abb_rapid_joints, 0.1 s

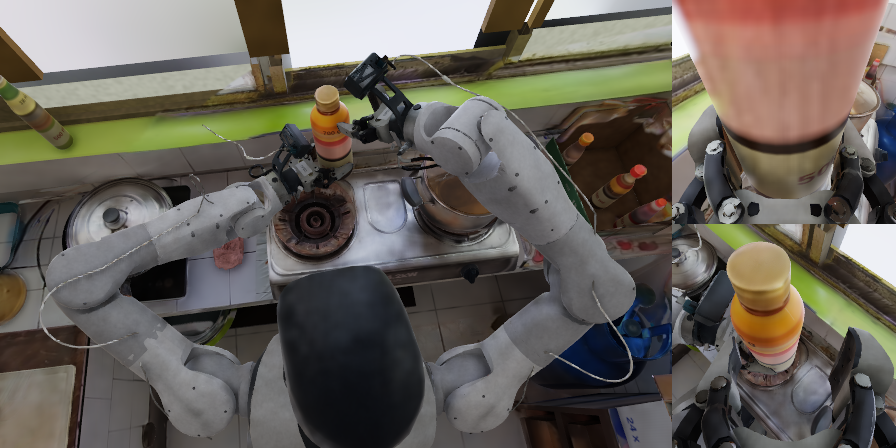R joints 50 -55 -10 -83 38 3 58, 475 -32 563, 56 66 -50, 76 -65 0, 78. L joints -38 -45 41 -115 -25 -3 24, 486 -3 411, 55 -83 1, -83 -55 10, 81. Camera -8 -5 1207, 38 1 -93, -1 -100 -2
T_ROB_R: MoveAbsJ [50.1,-55.2,-10.5,-82.7,37.6,3.0,57.5], vmax, fine, tool0;
T_ROB_R: g_MoveTo 78.4;
T_ROB_L: MoveAbsJ [-37.6,-45.1,41.4,-115.0,-25.0,-2.6,23.8], vmax, fine, tool0;
T_ROB_L: g_MoveTo 81.4;

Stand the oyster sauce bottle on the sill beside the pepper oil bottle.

T_ROB_R: g_MoveTo 79.5;
T_ROB_L: MoveAbsJ [-33.8,-33.0,37.2,-112.1,-18.8,-10.9,15.8], vmax, fine, tool0;
T_ROB_L: g_MoveTo 40.5;
